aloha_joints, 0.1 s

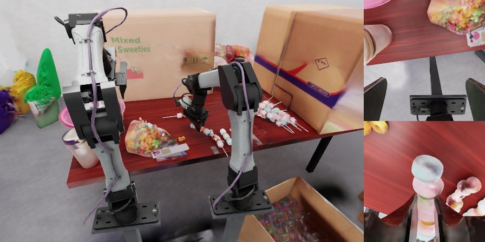R joints 14 108 80 -51 -3 -30, 359 -114 68, 20 9 -98, 69 -72 7, 16. L joints 11 85 110 -88 5 11, 272 232 309, 47 0 -89, -2 -100 -1, 87. Camera -377 59 637, 81 -10 -58, -12 -99 0
[0.188, 1.486, 1.928, -1.533, 0.090, 0.185, 1.00, 0.236, 1.879, 1.404, -0.883, -0.044, -0.526, 0.19]

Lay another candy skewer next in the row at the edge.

[0.188, 1.486, 1.928, -1.533, 0.090, 0.185, 1.00, 0.154, 1.749, 1.219, -0.732, -0.021, -0.133, 0.15]
